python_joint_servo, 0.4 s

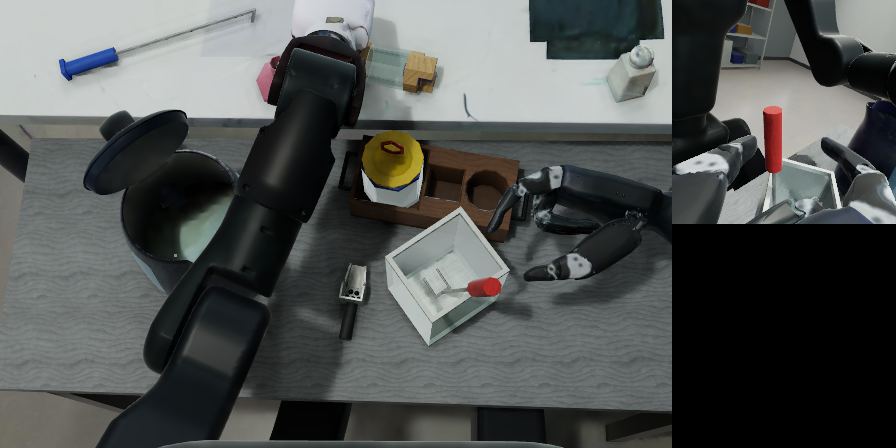R joints -29 -34 23 14 40 -12 55, 359 -98 133, -63 77 -10, 73 63 26, 46, tips -1 95 169, -4 160 182, -10 98 117, -31 99 119, -48 100 120. L joints -57 -2 -11 38 94 8 -44, 618 71 29, 2 17 -99, 97 -23 -1, 58, tips -8 103 160, -6 181 166, 8 110 110, 33 113 109, 41 115 111. Camera 148 -3 849, 31 9 -95, 5 -100 -8
right.servo_j([-0.501, -0.594, 0.400, 0.245, 0.695, -0.218, 0.968])
right.gripper.move(0.046)
right.move_thumb(-0.001, 0.095, 0.169)
right.move_index(-0.004, 0.160, 0.182)
right.move_middle(-0.010, 0.098, 0.117)
right.move_ring(-0.031, 0.099, 0.119)
right.move_little(-0.048, 0.100, 0.120)
left.servo_j([-0.986, -0.032, -0.197, 0.671, 1.644, 0.134, -0.767])
left.gripper.move(0.058)
left.move_thumb(-0.008, 0.103, 0.160)
left.move_index(-0.006, 0.181, 0.166)
left.move_middle(0.008, 0.110, 0.110)
left.move_ring(0.033, 0.113, 0.109)
left.move_little(0.041, 0.115, 0.111)

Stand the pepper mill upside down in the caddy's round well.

right.gripper.move(0.050)
right.move_thumb(0.000, 0.096, 0.168)
right.move_index(-0.004, 0.159, 0.182)
left.servo_j([-0.980, -0.033, -0.195, 0.680, 1.643, 0.136, -0.756])
left.gripper.move(0.063)
